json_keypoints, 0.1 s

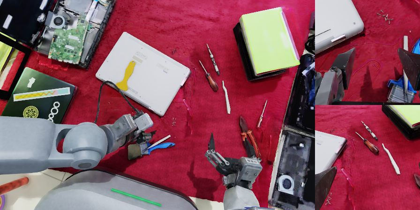R 299 -214 234, 81 11 -58, 14 -99 0, 101. L 261 24 103, 28 -41 -87, -67 -73 13, 54. Camera 271 2 758, 11 3 -99, 28 -96 0
{"right": {"points": [202.1, -227.9, 302.7, 290.8, -154.3, 233.5, 307.6, -274.6, 233.7]}, "left": {"points": [226.5, 73.2, 206.5, 235.7, -3.5, 107.4, 285.4, 50.8, 97.9]}}

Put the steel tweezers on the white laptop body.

{"left": {"points": [207.0, 58.8, 191.2, 210.9, -19.8, 92.9, 265.2, 32.5, 82.7]}}
